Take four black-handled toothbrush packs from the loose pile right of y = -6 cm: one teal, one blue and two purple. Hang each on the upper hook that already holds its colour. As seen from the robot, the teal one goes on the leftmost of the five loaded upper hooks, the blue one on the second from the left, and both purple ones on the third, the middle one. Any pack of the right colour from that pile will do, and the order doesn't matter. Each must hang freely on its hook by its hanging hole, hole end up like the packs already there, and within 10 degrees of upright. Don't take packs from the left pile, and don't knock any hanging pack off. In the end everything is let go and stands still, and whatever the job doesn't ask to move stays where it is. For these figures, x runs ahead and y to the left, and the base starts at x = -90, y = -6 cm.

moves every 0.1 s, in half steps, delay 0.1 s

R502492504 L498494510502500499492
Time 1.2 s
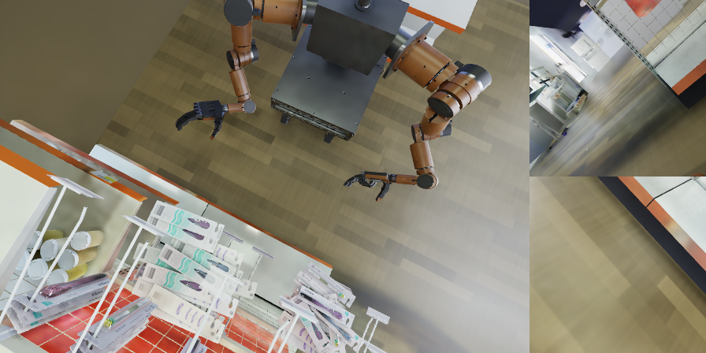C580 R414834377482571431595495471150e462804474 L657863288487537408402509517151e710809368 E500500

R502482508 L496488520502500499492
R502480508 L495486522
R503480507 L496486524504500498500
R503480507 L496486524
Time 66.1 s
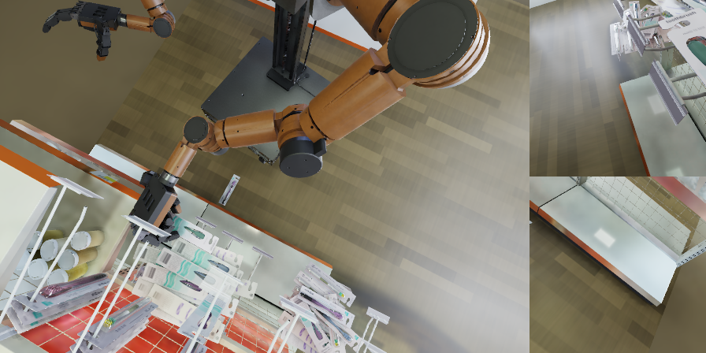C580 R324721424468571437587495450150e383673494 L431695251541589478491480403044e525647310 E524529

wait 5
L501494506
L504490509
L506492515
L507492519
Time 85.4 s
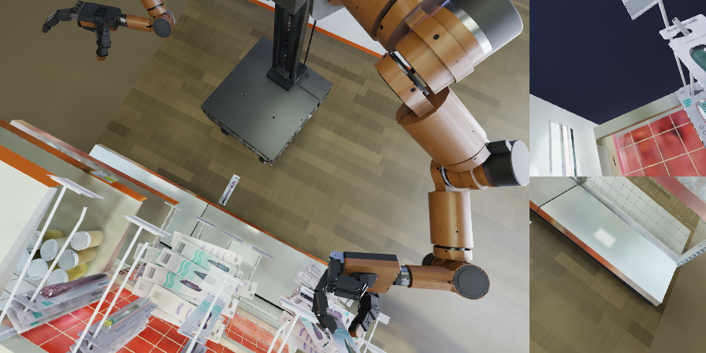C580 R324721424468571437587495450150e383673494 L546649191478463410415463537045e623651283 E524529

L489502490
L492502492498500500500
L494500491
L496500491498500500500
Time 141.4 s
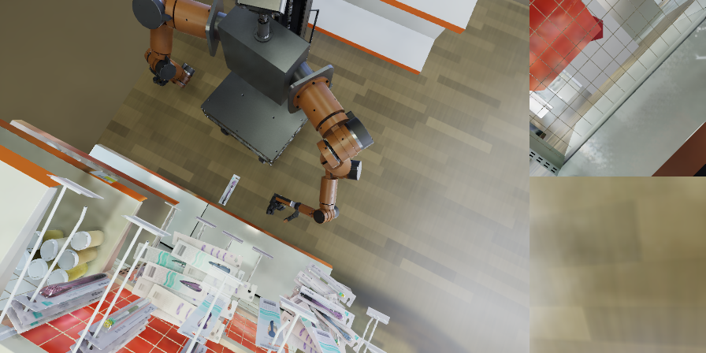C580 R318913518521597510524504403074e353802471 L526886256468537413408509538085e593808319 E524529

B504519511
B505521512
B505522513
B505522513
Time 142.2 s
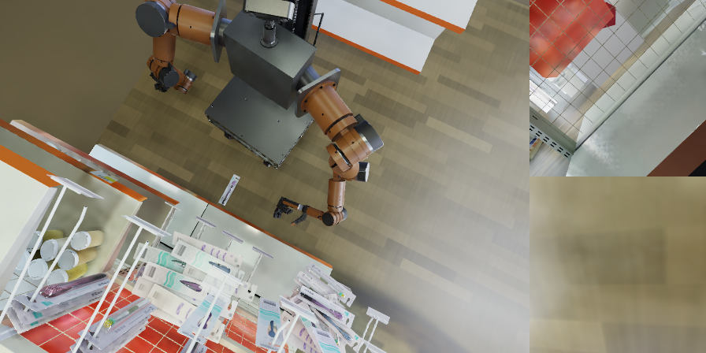C580 R321913505520597510528504404074e357802460 L538886251471537412407509535085e603808316 E524529

B505521513
B505521513
B505522513
B505522513
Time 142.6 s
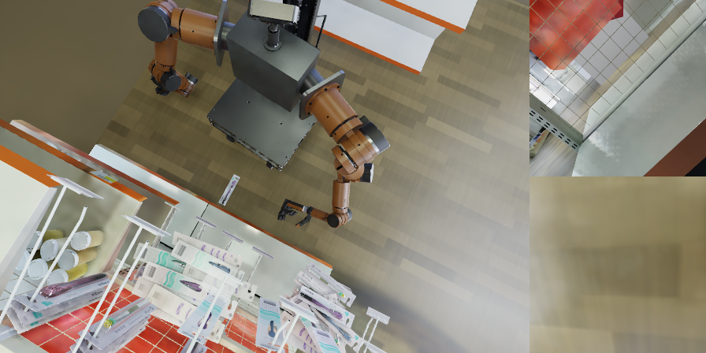C580 R323913497520597511530504405074e360802453 L545886248472537411406509533085e609808315 E524529

B505522513
B506522513
B506522513
B506522513
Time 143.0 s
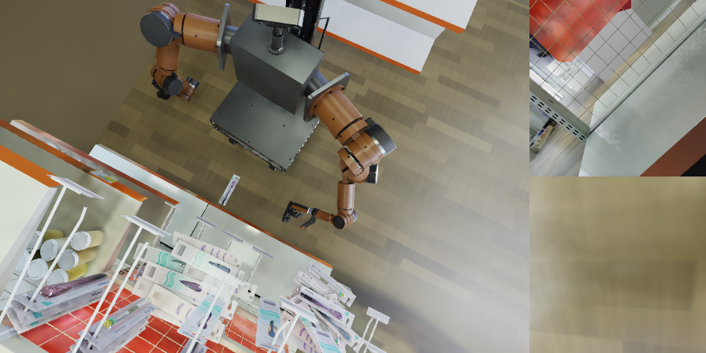C580 R325913490520597511532504405074e363802447 L552886245474537411405509531085e614808313 E524529

B505521513
B505521513
B505521513
B505521514
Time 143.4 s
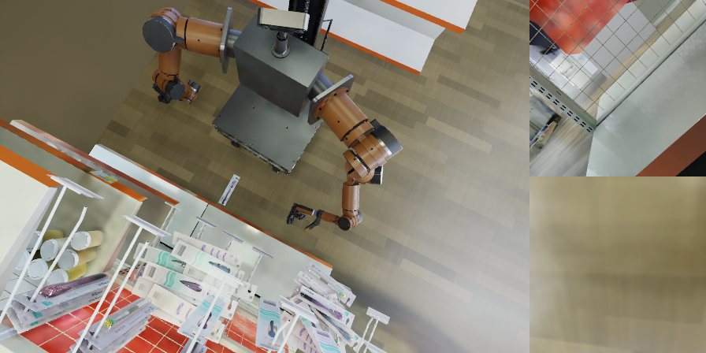C580 R327913482520597512534504406074e366802440 L559886242476537410405509529085e620808311 E524529

B505522514
B505522513
B506522513
B506522513
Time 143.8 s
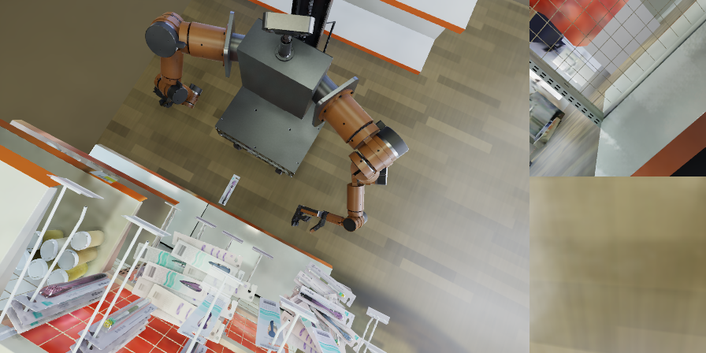C580 R330913475520597512536504407074e369802433 L567886240478537410404509527085e626808310 E524529

B506521513
B506521513
B505521513
B505521513
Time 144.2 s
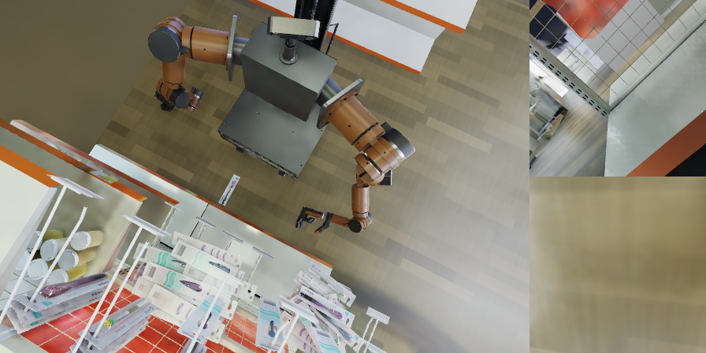C580 R332913468519597513537504407074e373802427 L574886237480537409404509525085e632808309 E524529

B505522513
B505522513
B505522513
B506522514
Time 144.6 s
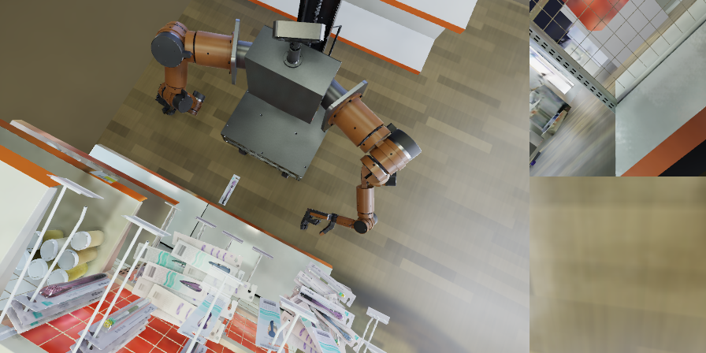C580 R335913460519597513539504408074e376802420 L581886235482537409403509523085e638808308 E524529

B506521514
B506521514
B506521513
B505521513
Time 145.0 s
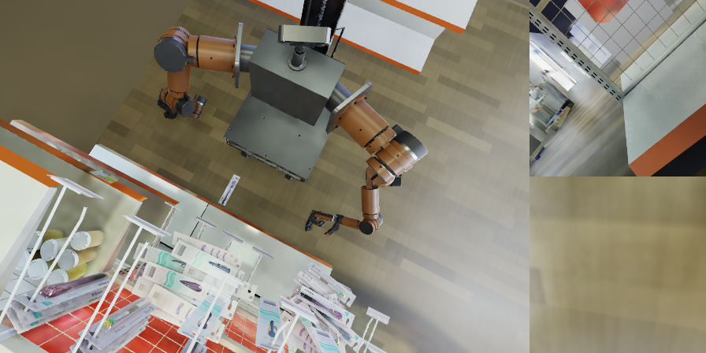C580 R337913453519597513541504409074e380802414 L589886233484537409403509521085e643808307 E524529

B505521513
B505521513
B505521513
B506522513
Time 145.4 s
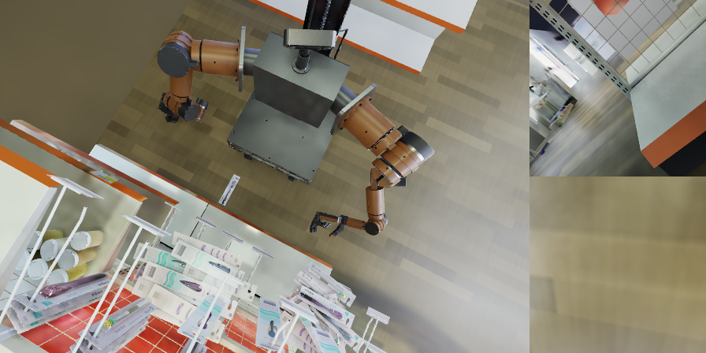C580 R340913446518597514543504410074e383802408 L596886231485537408402509519085e649808306 E524529

B506522513
B506522513
B506522513
B506521513
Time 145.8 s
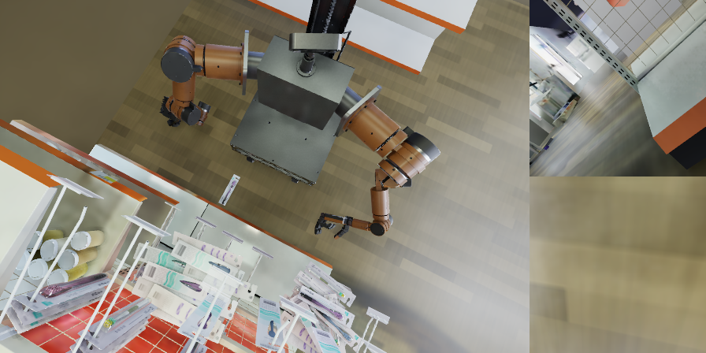C580 R343913439518597514545504411074e387802401 L603886229487537408402509517085e655808305 E524529

B505521513
B505521513
B505521513
B506521513
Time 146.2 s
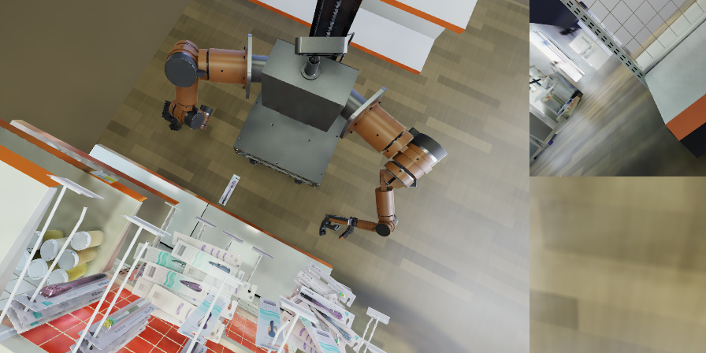C580 R347913432518597514547504412074e391802395 L611886227489537408402509515085e661808305 E524529

B506521513
B506521513
B506521514
B506521514
